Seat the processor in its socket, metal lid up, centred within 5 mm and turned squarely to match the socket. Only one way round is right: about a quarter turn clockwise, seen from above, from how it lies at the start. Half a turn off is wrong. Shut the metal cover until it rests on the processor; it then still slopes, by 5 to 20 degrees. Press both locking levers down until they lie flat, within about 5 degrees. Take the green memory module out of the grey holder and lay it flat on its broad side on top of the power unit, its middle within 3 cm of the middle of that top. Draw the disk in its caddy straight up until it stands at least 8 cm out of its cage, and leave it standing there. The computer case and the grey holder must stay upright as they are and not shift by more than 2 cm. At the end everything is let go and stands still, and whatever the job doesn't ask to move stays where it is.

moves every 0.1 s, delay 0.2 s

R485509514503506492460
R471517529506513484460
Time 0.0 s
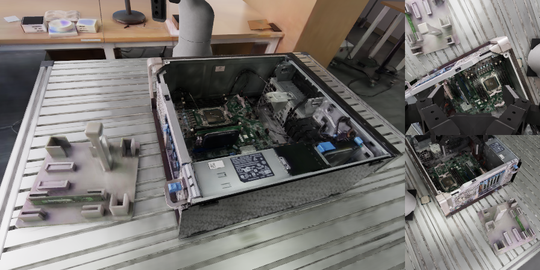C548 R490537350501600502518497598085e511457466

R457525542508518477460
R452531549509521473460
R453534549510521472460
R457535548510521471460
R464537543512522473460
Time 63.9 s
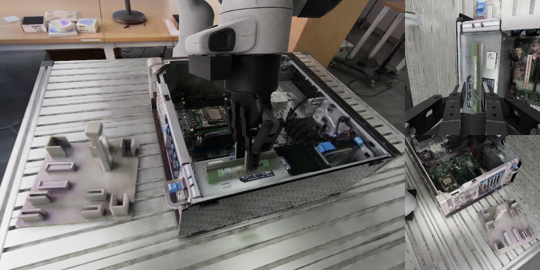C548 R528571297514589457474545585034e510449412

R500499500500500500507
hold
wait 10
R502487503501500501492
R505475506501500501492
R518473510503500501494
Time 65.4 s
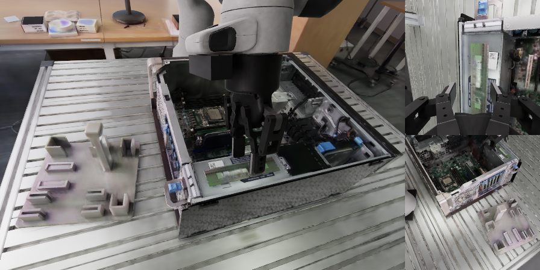C548 R528570297514589457473545585048e510449413

R529474515505501502500
R536480518507501503500
R541486520508502503500
R540490519508502504500
R540492518509503504500
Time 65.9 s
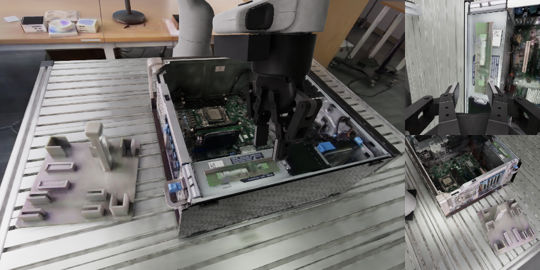C548 R540563301514592463471539587042e512448419

R526495512506503503500
R527494511506503503500
R529495511507503504500
R536494513508502504500
R529495509506502503500
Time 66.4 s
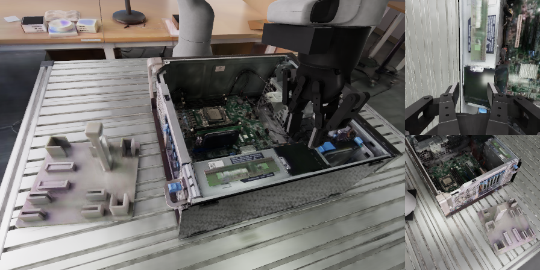C548 R555561308510596474471528591042e515448422

R531496509506502503500
R534498509507502503500
R541498511509502503500
R533499507507502502500
R536502507507502501500
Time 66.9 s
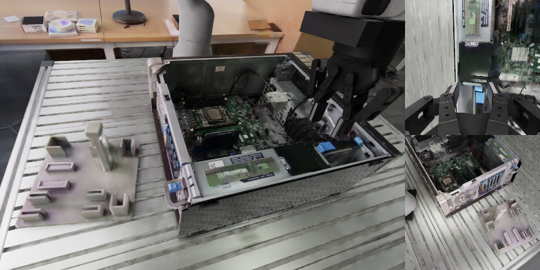C548 R567559313505598482470519594042e516449421

R538506508507502502500
R536508508507501502500
R533520506506501501500
R527530503504501500500
R518528501503501500500
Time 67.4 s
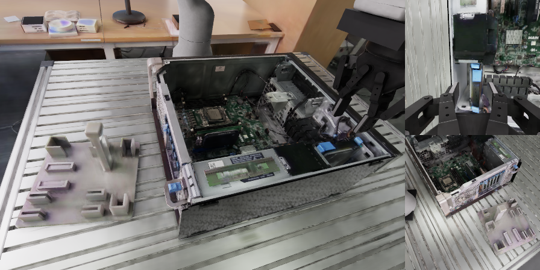C548 R577560317503599488470513595042e516450415

R514531499
R513529497
R512523496
R510522497
R509520496
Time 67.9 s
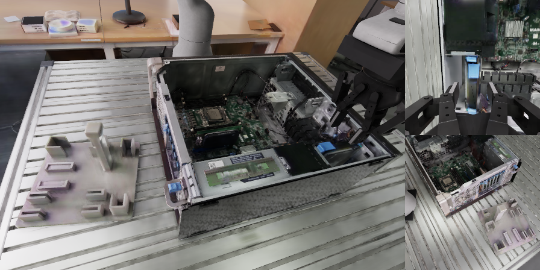C548 R580570318502600491470509595042e515452406

R507518496
R507514497
R506513497
R506512497
R506513497
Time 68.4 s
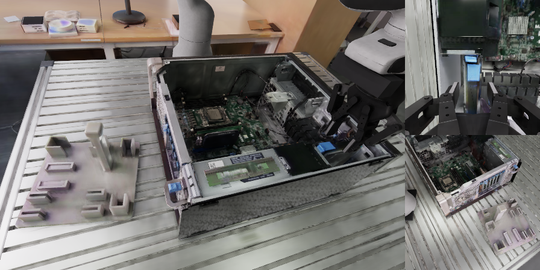C548 R581575318502600492470509595042e514453401

R506513497
R506514498
R505511498
R505508498
R505506498
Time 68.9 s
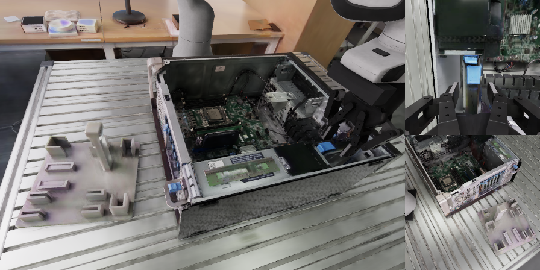C548 R581578317502600492470509595042e514454398

R505504498
R505503498
R504503499
R503503500
R501502500
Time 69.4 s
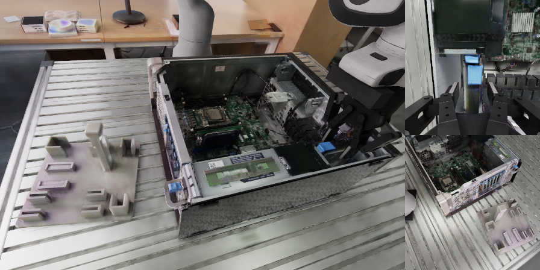C548 R582579317503600491471510595042e514455397

hold
hold
hold
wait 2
R500499500500500500460
R500499500500500500460
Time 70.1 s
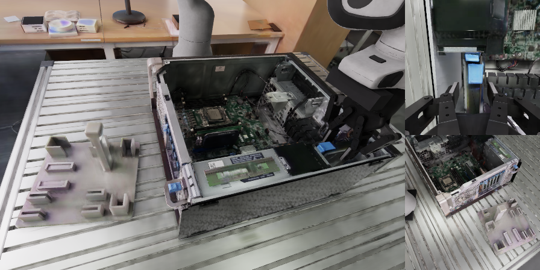C548 R583580317503599490471510595042e514455396

R500499500500500500461
R500499500500500500472
R499500502500500500476
R499500502500500500476
R499500502501500500476
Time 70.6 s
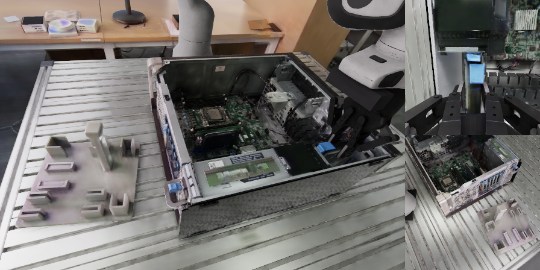C548 R583580316504599490471511595024e514455397

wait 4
R499486501
R499472501
R499458501502500500490
R499445501
R499433501
R499426501499501502490
R500423501
R500423501
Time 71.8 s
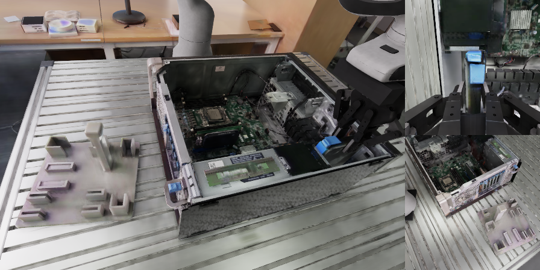C548 R583571316506600495471506596024e514453401

R500423500499501502490
R500423500
R500436500
R500448500
R500465501499500501490
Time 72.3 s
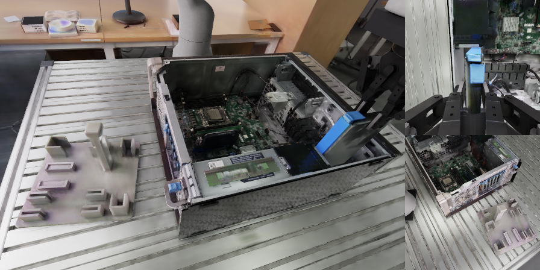C548 R583555316504600496471505596024e516451409

R500475501500500502490
R500480501
R499483501501500503490
R499486501501500503490
R499489501502500504490
R499492501502500504490
R499492501502501504490
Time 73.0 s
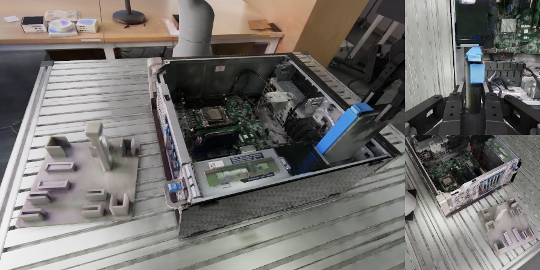C548 R583553316504600497471504596024e516450411

R499492501502501504490
R499492501502501503490
R499492501501501503490
R499492501501501503490
R499492501501501503490
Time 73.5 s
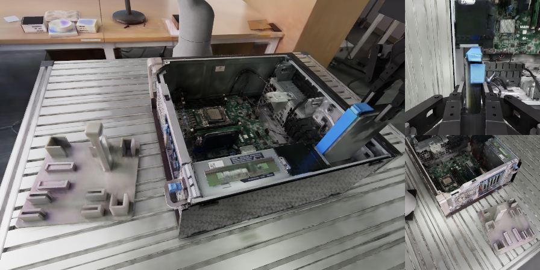C548 R583553316503600498471503596024e516451410

R499492501
R499492501
R499492501
R499492501
R499492501
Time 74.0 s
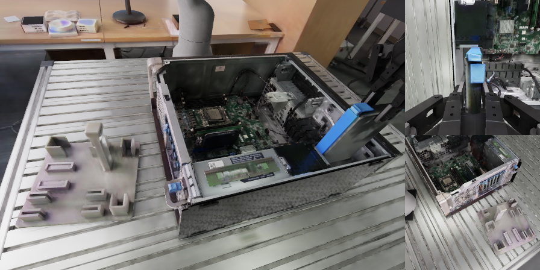C548 R583553316502600498471502596023e516451409

R499492501
R499492501
R499492501
R499492501500501502527
R499492501500501502527
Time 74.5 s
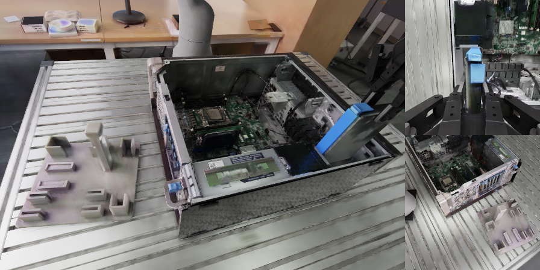C548 R583553316502600498471502596023e516451409

R499492501500501501527
R500494498499500500518
R499498497499500500508
R499502497
R499503498
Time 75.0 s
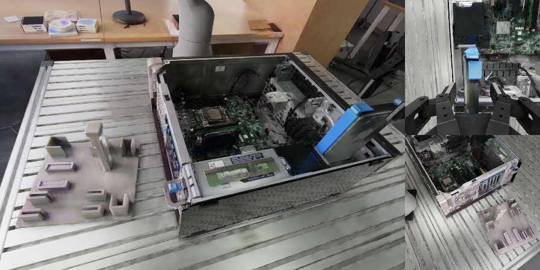C548 R583550317500600499472501596050e516451410

R500504498
R501504499
R501504499
R501504500
R501503499
R501488499
R501473499501499500500
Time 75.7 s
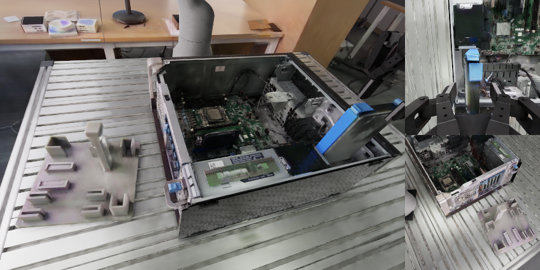C548 R582550317500600499472501596050e516450410

R495460506501499500535
R488451513501499500535
R480449524501499499532
R473448532501499499522
R478461527500499499513
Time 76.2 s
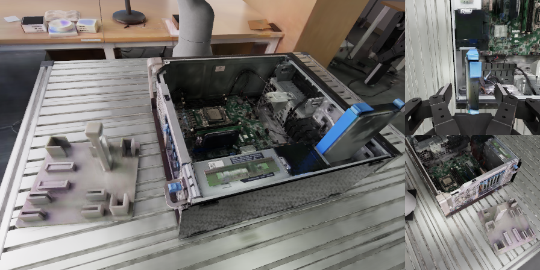C548 R580540319499600501472499596077e517450416

R484475521
R491489515
R495496511
R497498509502499497500
R498497507501499497500
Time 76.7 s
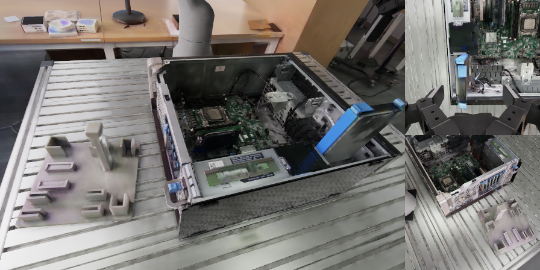C548 R576532323497600499473500596085e518449426

R498496506
R498496505
R500497504
R500498503
hold
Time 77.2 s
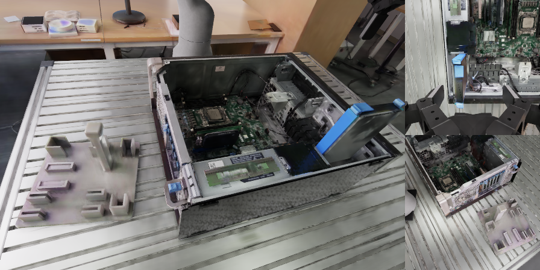C548 R575532324500600500472500596085e518449428

hold
R502502499
R502502499
R502501499
R502501499
R502501498
R501501498
R501501498
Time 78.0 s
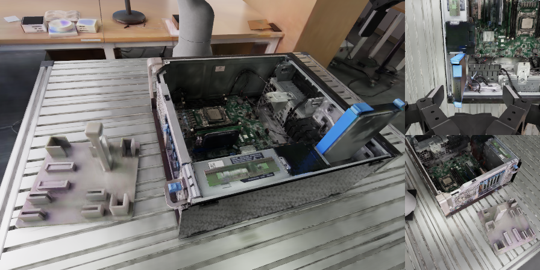C548 R575531325500600500472500596085e518449429

R501501498
R502500498
R502499498
R502499498
R501498498
R501498498
R501498498
hold
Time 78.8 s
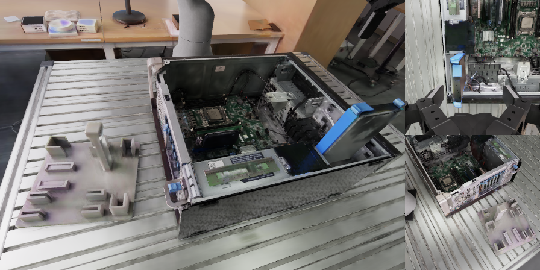C548 R575532325500600500472500596085e518449429

hold
hold
hold
hold
hold
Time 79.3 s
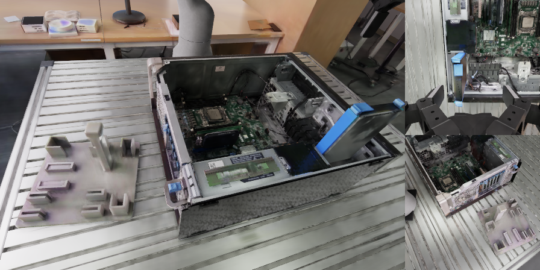C548 R575531325500600500472500596085e518449428

hold
hold
hold
hold
hold
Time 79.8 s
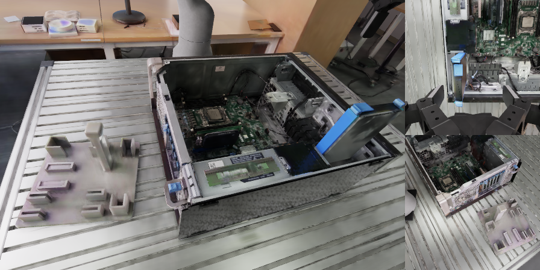C548 R575531325500600500472500596085e518449428

hold
hold
hold
hold
hold
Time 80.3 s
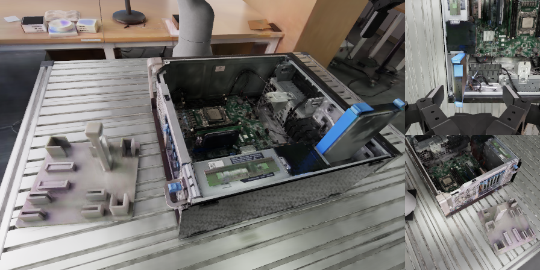C548 R575531324500600500472500596085e518449428

done
